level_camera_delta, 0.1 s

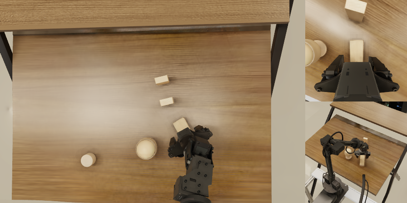R 14 743 -71, -12 97 22, 88 0 48, 48. Camera 786, -8 100 1, 100 8 0

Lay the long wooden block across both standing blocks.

R501509500499499501501
